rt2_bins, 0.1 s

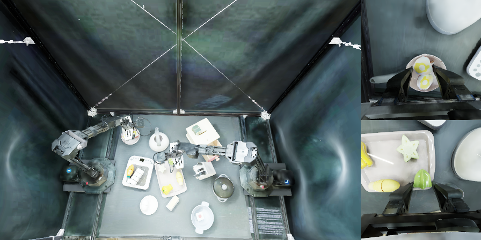R 95 18 28, -6 20 -98, 96 27 0, 46. L 262 288 31, 2 -21 -98, -98 -21 3, 52. Camera -219 -10 1237, 44 0 -90, 2 -100 1

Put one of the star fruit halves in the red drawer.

0 128 126 140 128 128 124 242 127 127 139 125 126 129 208
